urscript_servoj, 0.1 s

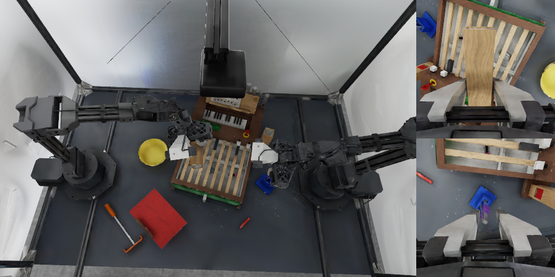R joints 3 -25 42 -8 61 14, 6 -220 171, 9 20 -97, 99 -10 8, 26. L joints 14 2 9 -9 63 104, 72 42 204, -10 -32 -94, -7 95 -31, 34. Camera -283 6 998, 43 0 -90, 4 -100 2
servoj([0.0473, -0.4395, 0.7365, -0.1419, 1.0588, 0.2375]) # right
rq_move(149) # right
servoj([0.2416, 0.0417, 0.1541, -0.1485, 1.0931, 1.8082]) # left
rq_move(116) # left

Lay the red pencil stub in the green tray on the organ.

servoj([0.2384, -0.2689, 0.6599, -0.1087, 1.0332, 0.1230]) # right
rq_move(150) # right
servoj([0.5103, 0.0455, 0.2410, -0.5186, 1.1754, 2.0088]) # left
rq_move(255) # left
